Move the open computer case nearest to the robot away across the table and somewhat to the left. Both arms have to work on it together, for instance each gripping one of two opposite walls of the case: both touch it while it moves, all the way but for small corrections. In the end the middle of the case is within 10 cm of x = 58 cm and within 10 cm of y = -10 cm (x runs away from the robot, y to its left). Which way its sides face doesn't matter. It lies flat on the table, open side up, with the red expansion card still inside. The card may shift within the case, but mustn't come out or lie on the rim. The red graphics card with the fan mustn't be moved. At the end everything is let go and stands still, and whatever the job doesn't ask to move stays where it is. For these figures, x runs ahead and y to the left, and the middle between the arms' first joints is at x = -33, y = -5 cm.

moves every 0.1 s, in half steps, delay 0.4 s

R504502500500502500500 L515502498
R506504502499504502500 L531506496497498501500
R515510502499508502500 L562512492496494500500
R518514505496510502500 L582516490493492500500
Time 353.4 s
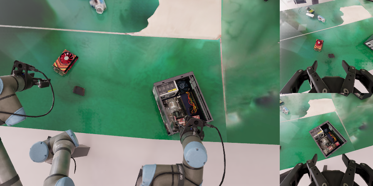C575 R563749277513588545595501470087 L380746337514588546594502467088

R526518504496514502500 L611520485493490500500
R528520504495516504500 L627524483491490499500
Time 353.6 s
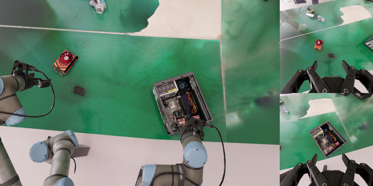C575 R563749277513589545595501470087 L382746337514588546594502467088

R531522503497518505500 L637524482491488499500
R530524505494518506500 L638526484491488499500
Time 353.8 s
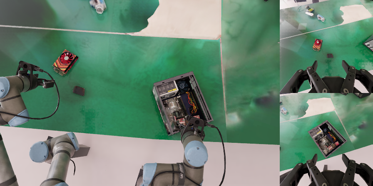C575 R565750278514589544595501467087 L388747336513588545595502469088

R530526505494518506500 L638526484490488501500
R530526505495518504500 L637528482491488499500
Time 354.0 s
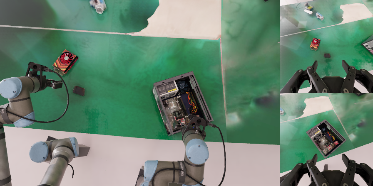C575 R567751278515590542593502463087 L398749335512590543596501472088

R530526505497518505500 L636528484491488499500
R530528505495518504500 L636530484491488499500
